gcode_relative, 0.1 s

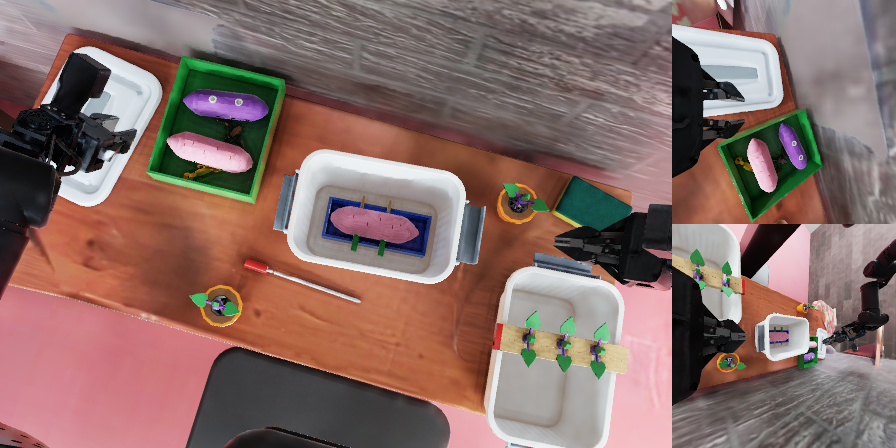R 396 -224 225, -2 74 -67, 100 4 1, 0. L 413 433 77, 46 -14 -88, -31 -95 -2, 28. Camera 203 27 1049, 17 5 -99, 27 -96 0

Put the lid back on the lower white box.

T2 G91 G1 X0.2 Y3.9 Z-2.9 A0.1 B0.0 C2.4 S28.3
